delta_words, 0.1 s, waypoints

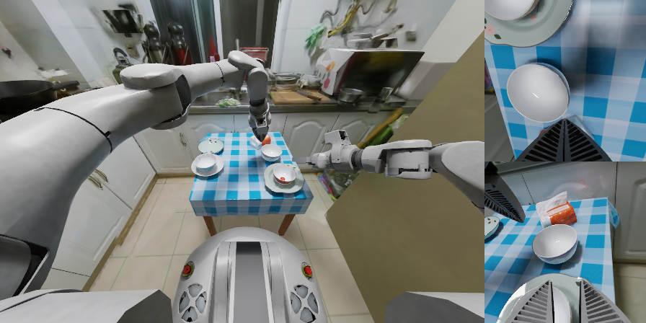R 259 411 466, -34 63 70, 94 21 26, 35. L 105 404 621, 18 94 31, -98 19 -1, 0. Base. Head 0 42. Camera 535, 0 67 74, 100 -1 0

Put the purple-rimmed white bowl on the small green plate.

R right 0 tipaway 0 open 1 L right 1 down 1 tipaway 0 open 24 B500500500 E500500
